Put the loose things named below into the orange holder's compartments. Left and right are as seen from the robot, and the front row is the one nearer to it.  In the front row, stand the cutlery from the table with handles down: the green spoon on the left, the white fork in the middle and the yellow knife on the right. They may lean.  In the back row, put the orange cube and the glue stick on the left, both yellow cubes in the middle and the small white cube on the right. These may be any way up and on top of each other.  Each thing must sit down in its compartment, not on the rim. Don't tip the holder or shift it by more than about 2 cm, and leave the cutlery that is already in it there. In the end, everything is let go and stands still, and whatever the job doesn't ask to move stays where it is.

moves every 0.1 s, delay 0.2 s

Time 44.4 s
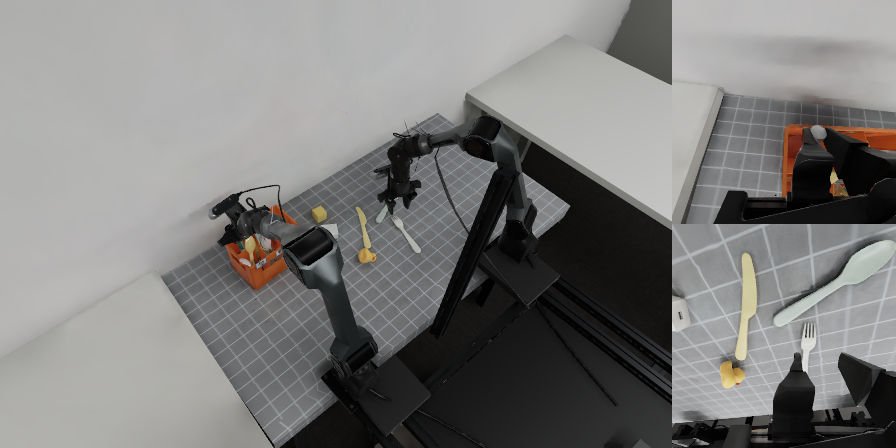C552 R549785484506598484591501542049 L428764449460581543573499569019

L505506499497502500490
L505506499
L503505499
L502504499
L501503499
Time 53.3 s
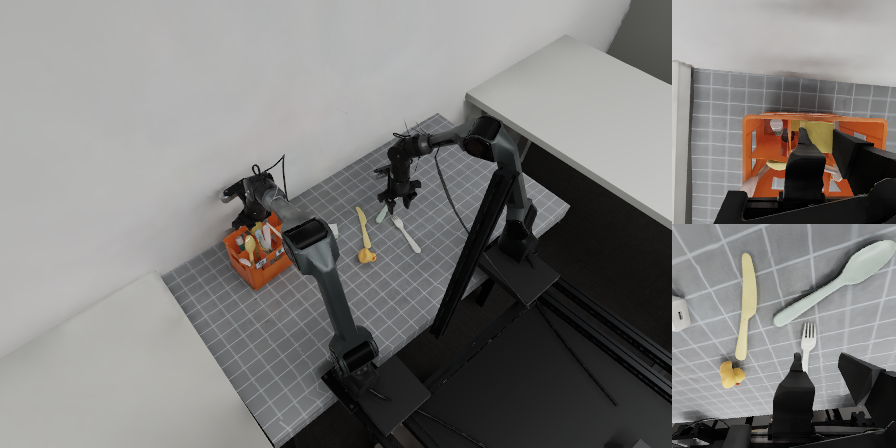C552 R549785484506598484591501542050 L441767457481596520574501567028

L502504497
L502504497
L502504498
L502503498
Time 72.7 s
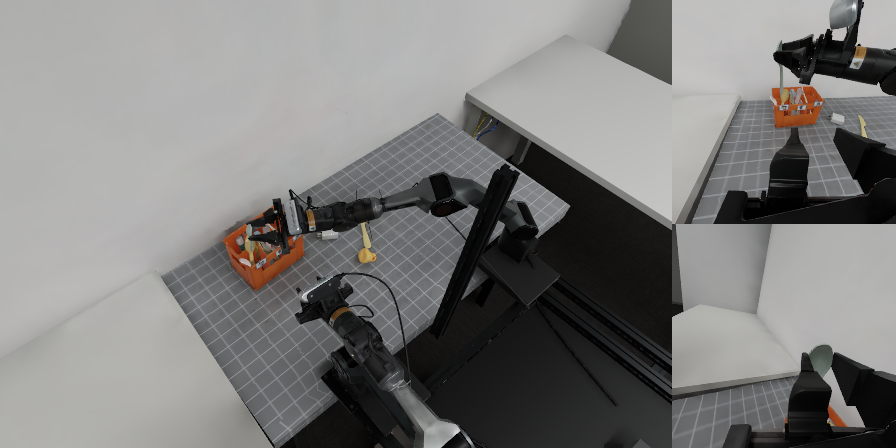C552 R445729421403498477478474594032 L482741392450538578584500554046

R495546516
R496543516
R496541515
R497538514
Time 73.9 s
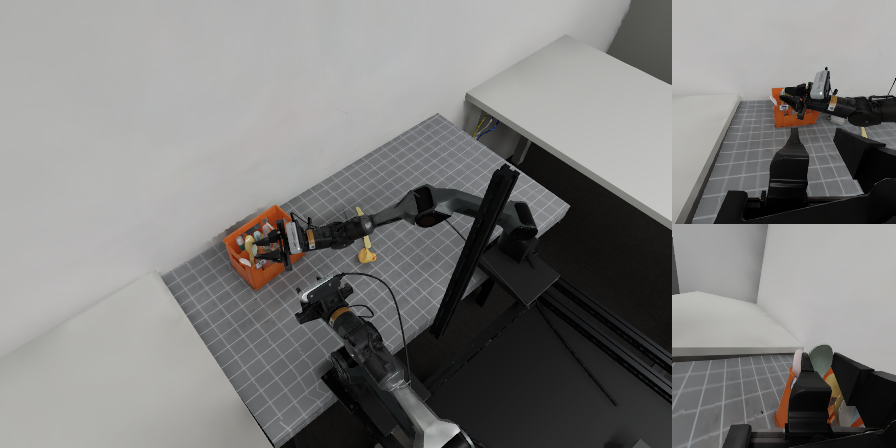C552 R444756428403501477478476594032 L482741392450538578584500554046

R498501506
R499502505
R499502503
R500502501
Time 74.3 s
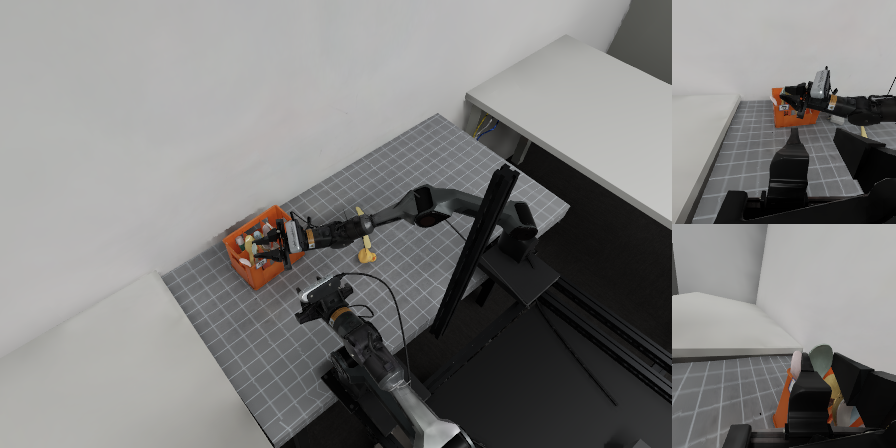C552 R444756429403500478478475594032 L482741392450538578584500554046

hold
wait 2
R500500500500500500514
R500500500500500500511
R500500500500500500509
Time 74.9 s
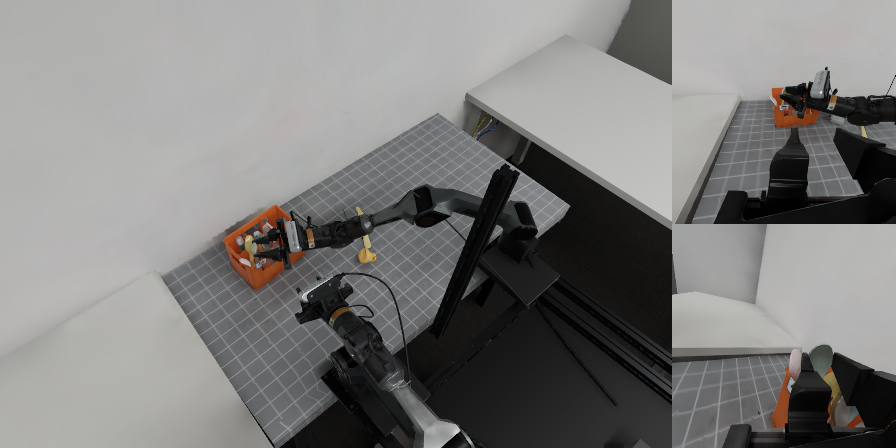C552 R444756429402500478479475595033 L482741392450538578584500554046

hold
R502496499
R505492499
R511484502498501497500
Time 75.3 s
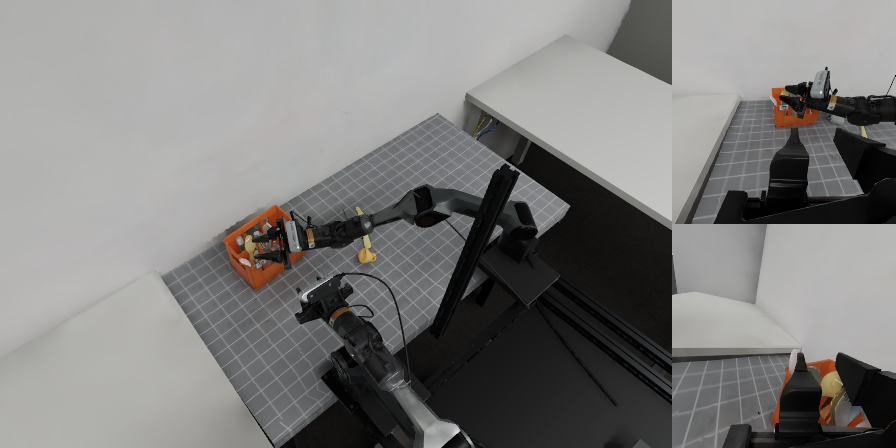C552 R444756429402500478479475595042 L482741392450538578584500554046

R516476504496502495500
R521477516489506488500
R523483527483509481500
R528498539477514473500
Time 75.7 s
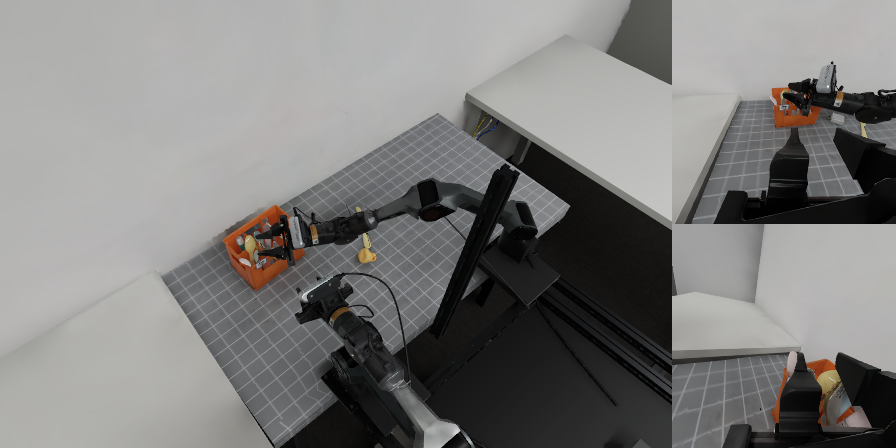C552 R448750431402504480480480596042 L482741392450538578584500554046

R531510547474517468500
R537520550473520466500
R541525549473522466500
R546530547475525466500
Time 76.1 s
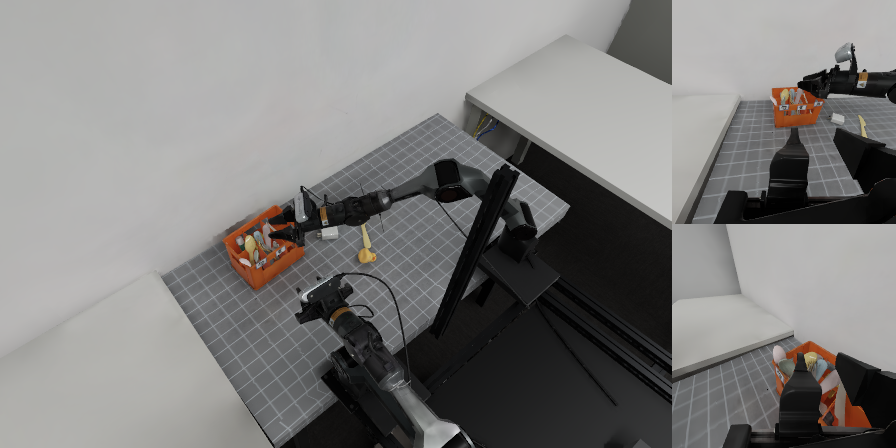C552 R457749444405529493495509599042 L482741392450538578584500554046

R549532546476526466500
R553534545478528466500
R556536545481529467500
R560537544482531467505
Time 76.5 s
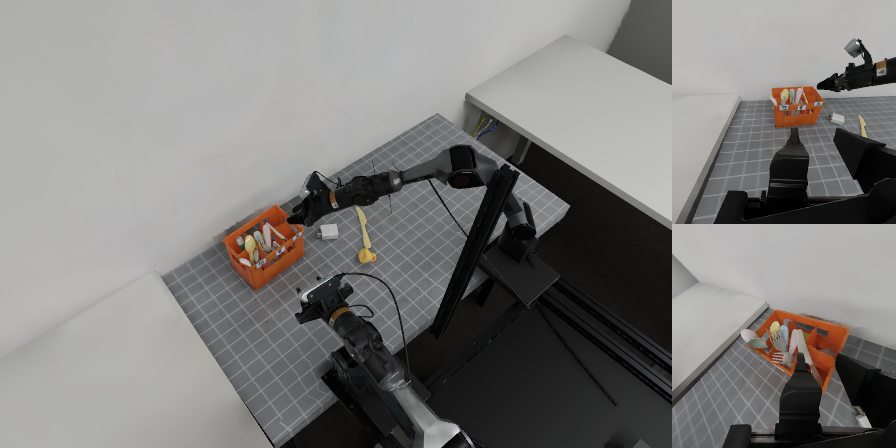C552 R471757459421561506531531590042 L482741392450538578584500554046

R562537544482532468505
R565535541484533469500
R566531539485534470500
R569530533485535471500
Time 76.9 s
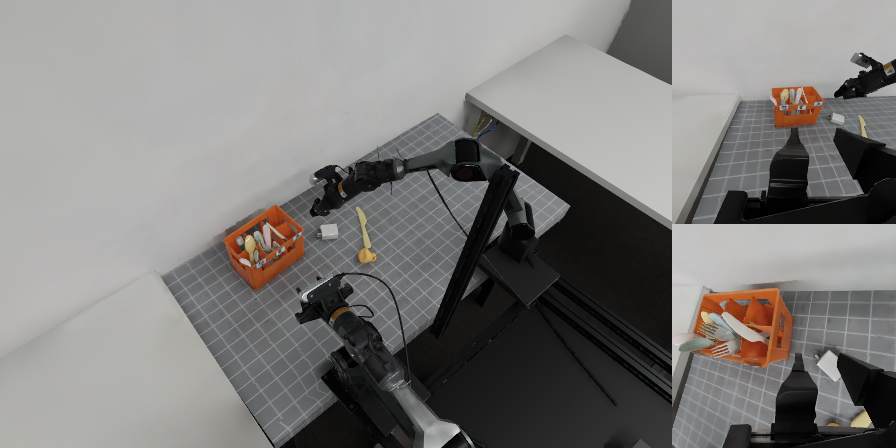C552 R491769473451586514569529566047 L482741392450538578584500554046

R571530528486536472500
R566533521488532475500
R559534515489528477500
R544531508492519483500
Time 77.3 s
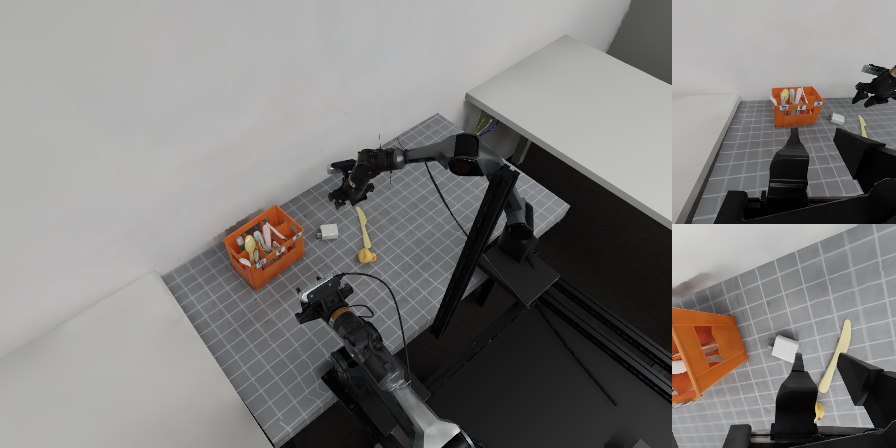C552 R510776483481597513594514531047 L482741392450538578584500554046

R531527503495512488500
R519518500497506492500
R512511498498503495500
R510506499499502496500
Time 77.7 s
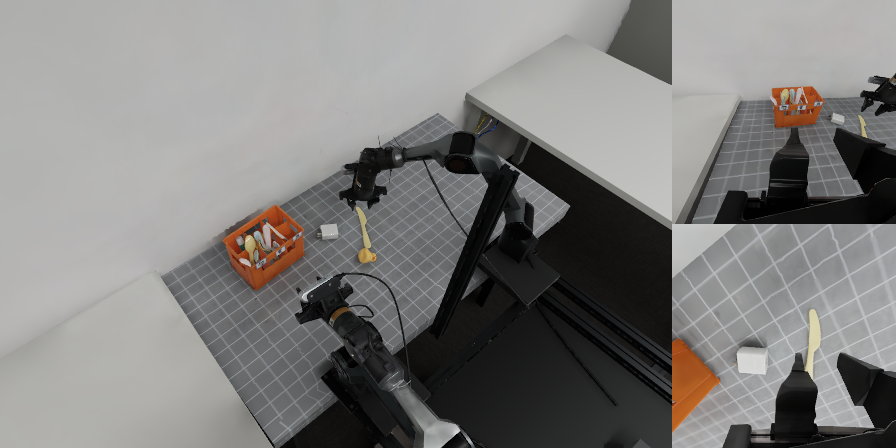C552 R520784485495599509599504515047 L482741392450538578584500554046

R509504499499501496500
R509505499500501496500
R509504499500501496500
R507504499500501497500
R506503500
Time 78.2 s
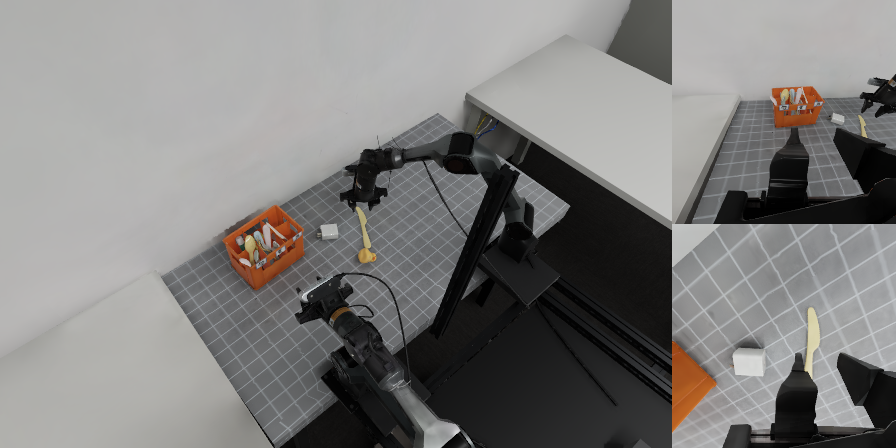C552 R520784485496600508599503514047 L482741392450538578584500554046

R504502500
R503501501
hold
hold
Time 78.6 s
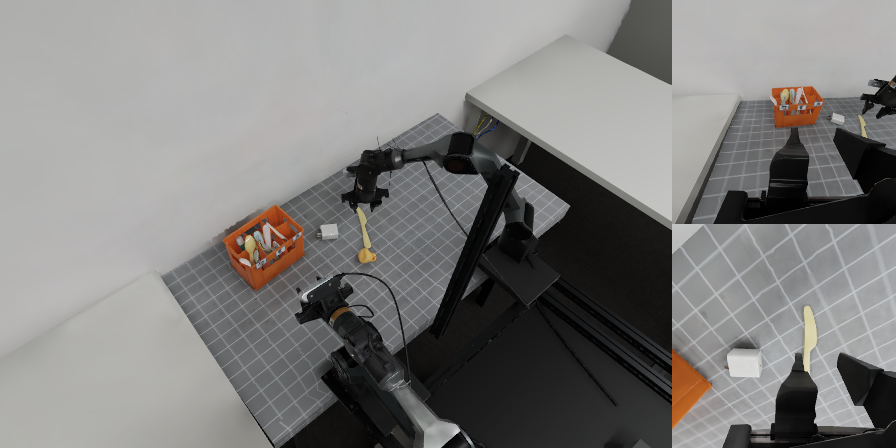C552 R521785485498600508599501513047 L482741392450538578584500554046

hold
hold
R500503500
R500506501
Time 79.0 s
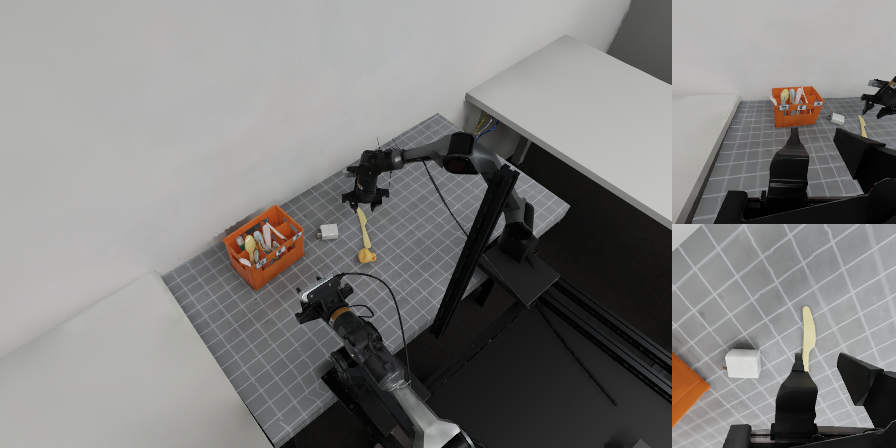C552 R522785485498600508599501513047 L482741392450538578584500554046

R500515502
R499523504
R498529505
R498530505501500501500
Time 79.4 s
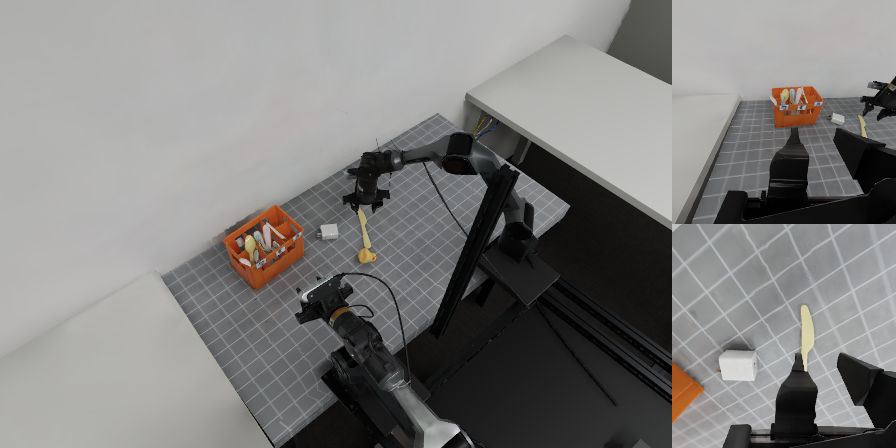C552 R523789485500600508599499513047 L482741392450538578584500554046

R497525504
R497519504
R496512503
R496507503
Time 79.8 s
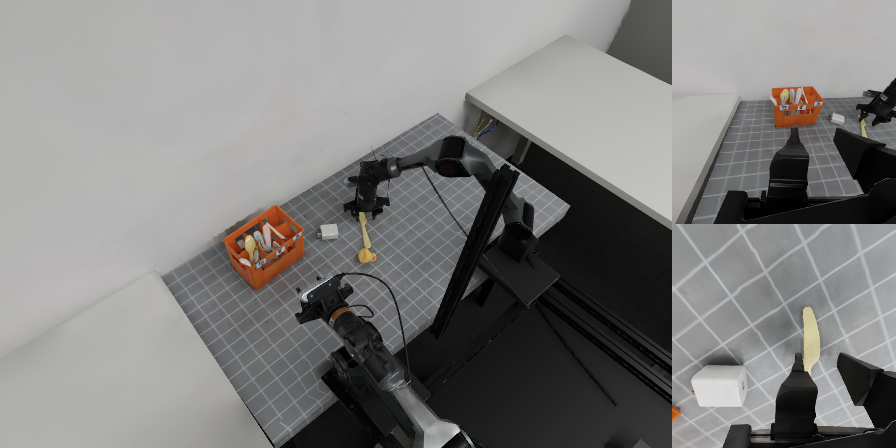C552 R524798486501600508599498514047 L482741392450538578584500554046

R496504502
R497503502
R497503502
R497504502
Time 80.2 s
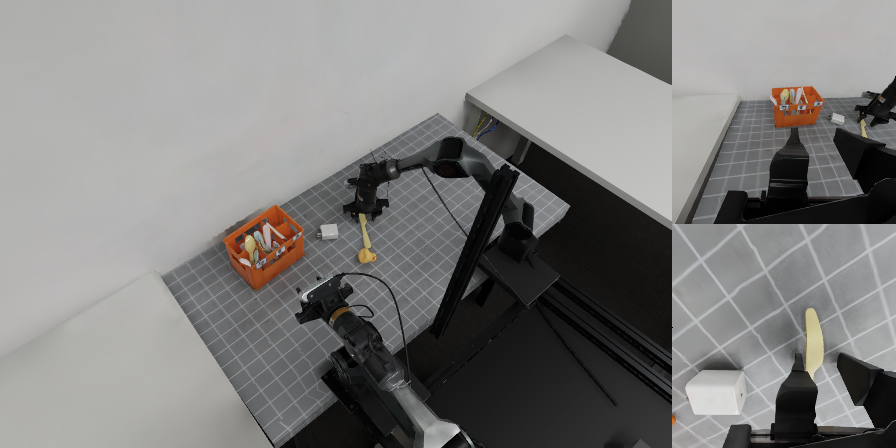C552 R523799486500600508599498514047 L482741392450538578584500554046

R497504502500500501460
R498503501500500501460
R500503501500500499469
R502503500499500498480
R502496500499500499480
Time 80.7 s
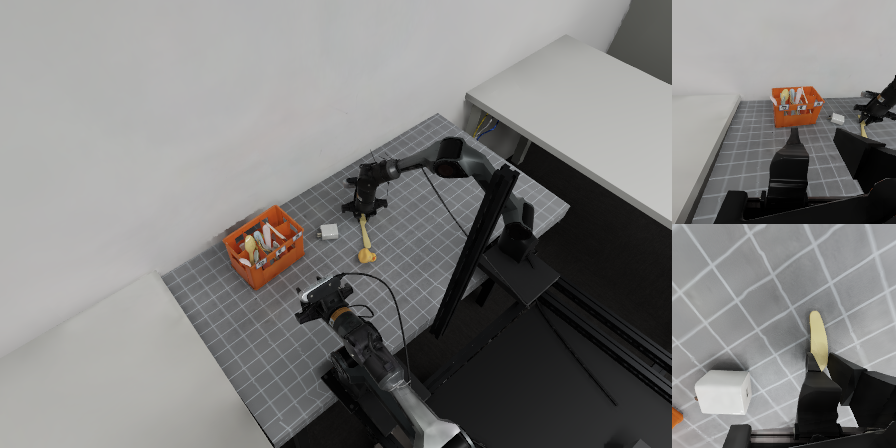C552 R522799486498600509599501514021 L482741392450538578584500554046

R502490500500500499480
R493477502502498504490
R484464503505495509490
R463451506511488521490
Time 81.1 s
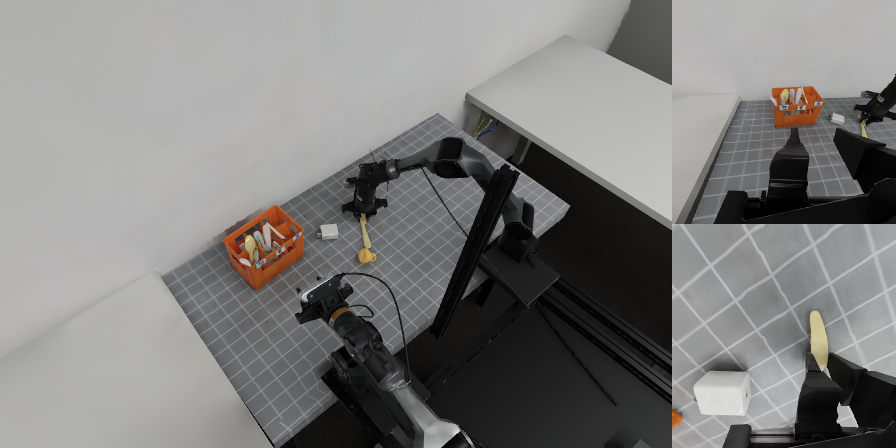C552 R522799486499600509599500513021 L482741392450538578584500554046

R447443507516483530490
R434439504519478536490
R429436498521475538490
R428431492521472539490
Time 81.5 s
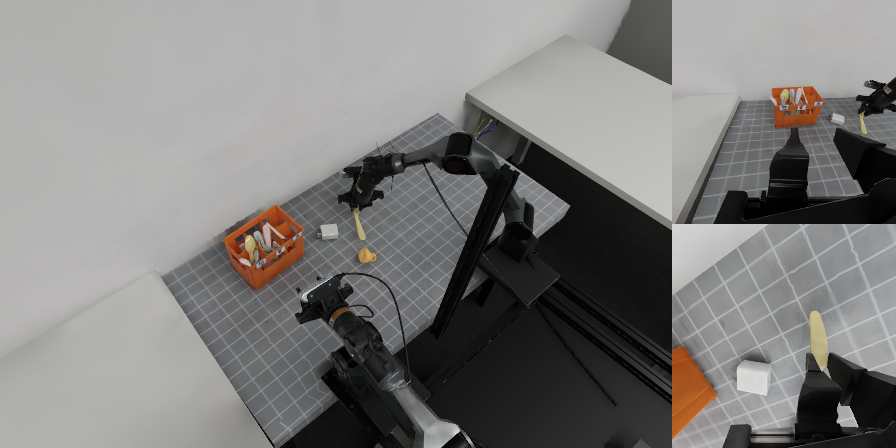C552 R511786490474594520594520527021 L482741392450538578584500554046

R430426487521471539490
R433421480520470539490
R436418475519470538490
R441416467519468538490
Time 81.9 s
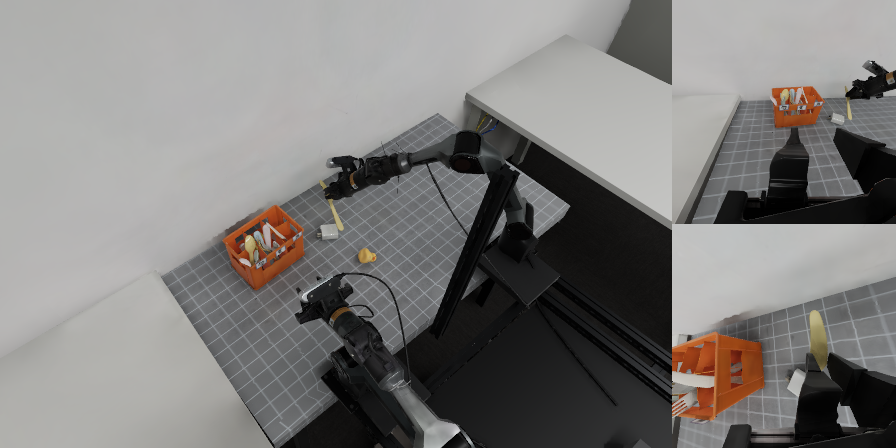C552 R489769490434571525569544558021 L482741392450538578584500554046

R445414462519467538490
R451416457519466537490
R457421453518465536490
R467430452518464533490
